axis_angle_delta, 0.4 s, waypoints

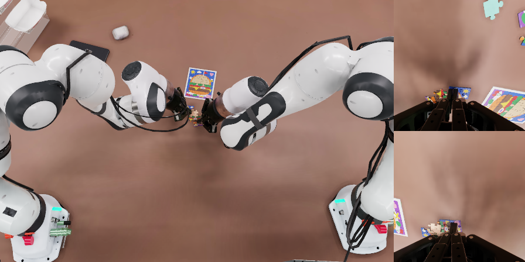R 319 -15 21, 6 43 -90, -99 -6 -10, 0. L 361 30 17, 0 -44 -90, 100 3 -1, 0. Camera -187 17 1302, 34 -1 -94, -3 -100 0

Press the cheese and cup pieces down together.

right position: -0.5 -0.3 -0.7; rotation: -0.52 0.21 -0.83 1.2; gripper: 0.0
left position: -0.3 0.4 -0.4; rotation: 0.86 0.42 -0.29 1.0; gripper: 0.0
